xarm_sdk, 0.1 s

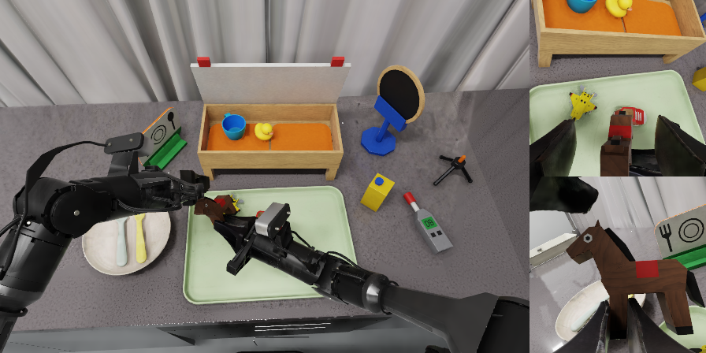R 257 76 151, 49 87 -5, 80 -47 -37, 11. L 287 125 237, 53 -45 -72, -23 -89 39, 54. Camera 4 -2 722, 53 0 -85, -2 -100 -1
right.set_servo_cartesian([257.1, 76.5, 150.7, -97.2, -68.2, -22.8])
right.set_gripper_position(95)
left.set_servo_cartesian([286.7, 125.2, 236.5, 151.4, -35.2, 2.9])
left.set_gripper_position(463)

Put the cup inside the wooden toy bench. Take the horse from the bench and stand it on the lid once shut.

right.set_servo_cartesian([256.9, 72.7, 168.8, -89.0, -67.6, -30.9])
right.set_gripper_position(36)
left.set_servo_cartesian([280.3, 114.9, 224.7, 148.0, -31.0, 3.1])
left.set_gripper_position(460)
